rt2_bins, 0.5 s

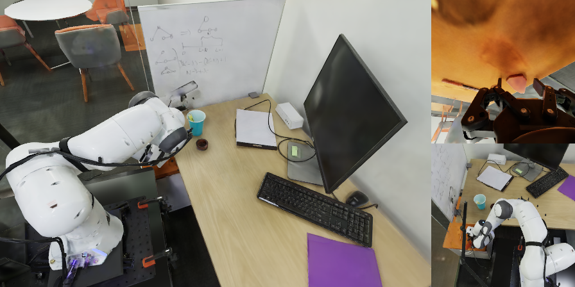R 165 532 -208, -29 40 -87, -79 -61 -2, 74. Camera 265 -341 821, 24 62 -74, 95 -31 4

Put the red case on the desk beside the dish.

0 129 128 131 128 128 127 227
